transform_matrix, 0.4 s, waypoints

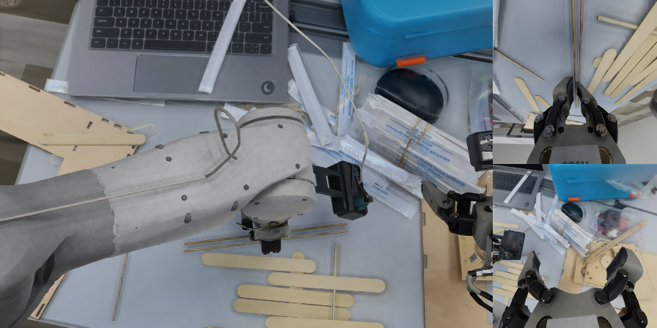R 454 -235 144, 81 13 -58, 16 -99 0, 126. L 421 9 17, 0 1 -100, -99 -15 0, 4. Camera 116 29 1023, 37 1 -93, 2 -100 0
right matrix: 0.571 0.158 0.806 0.454 0.089 -0.987 0.131 -0.235 0.816 -0.002 -0.578 0.144; gripper: 0.126
left matrix: 0.147 -0.989 0.004 0.421 -0.989 -0.147 0.006 0.009 -0.005 -0.005 -1.000 0.017; gripper: 0.004

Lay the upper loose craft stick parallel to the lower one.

left matrix: 0.138 -0.990 0.003 0.420 -0.990 -0.138 -0.002 0.007 0.002 -0.003 -1.000 0.017; gripper: 0.013
